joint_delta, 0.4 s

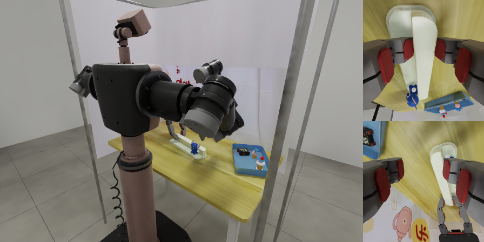R joints -47 102 -147 125 31 -134 28, 399 -164 144, 30 20 -93, -80 59 -13, 81. L joints -136 -107 125 -72 -30 102 -126, 450 104 32, 1 -35 -94, 97 -24 10, 37. Camera -414 -637 572, 72 61 -34, 64 -76 0

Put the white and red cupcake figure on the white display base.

R408580696590166365315510 L497514516499479490490499
